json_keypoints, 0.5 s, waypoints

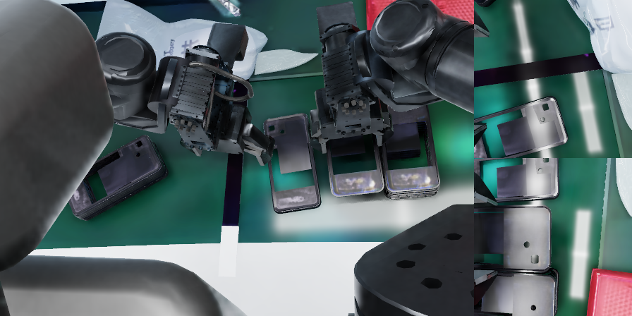R 356 -155 60, 0 1 -100, 14 -99 -1, 73. L 337 20 54, 0 1 -100, -15 -99 0, 94. Camera 4 -192 879, 36 23 -91, 8 -97 -21
{"right": {"points": [356.0, -156.1, 179.9, 349.5, -109.1, 60.3, 362.5, -200.8, 59.5]}, "left": {"points": [337.8, 19.2, 174.5, 328.8, -36.4, 54.2, 346.1, 76.0, 54.7]}}

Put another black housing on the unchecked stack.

{"right": {"points": [364.2, -212.7, 179.0, 360.0, -173.0, 58.9, 368.9, -252.7, 59.0]}, "left": {"points": [342.7, -38.0, 159.5, 347.5, -95.2, 39.6, 337.1, 18.7, 39.4]}}
